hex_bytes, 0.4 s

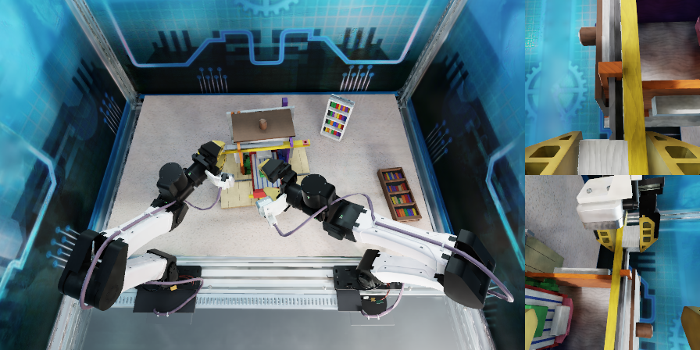R -8 699 373, -77 24 59, -13 -97 22, 92. L -136 711 481, 62 0 78, -2 100 1, 38. Camera 942, -2 88 48, 100 2 0

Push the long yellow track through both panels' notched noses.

8008008008008008000028027FD7FC7FC8077FFFFF
